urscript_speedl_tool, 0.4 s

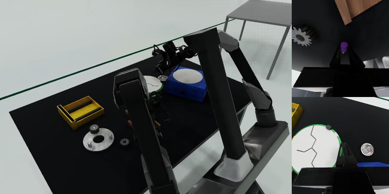R 41 566 1025, -68 64 37, 47 0 88, 0. L 3 677 575, 0 100 -3, 98 1 18, 20. Camera 694, 0 59 81, 100 0 0

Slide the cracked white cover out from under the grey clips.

speedl(in_tool([-0.032, -0.015, 0.021, 0.00, 0.00, 0.00]), a=5) # right
rq_move(255) # right
speedl(in_tool([-0.002, 0.000, 0.002, 0.00, 0.00, 0.00]), a=5) # left
rq_move(157) # left
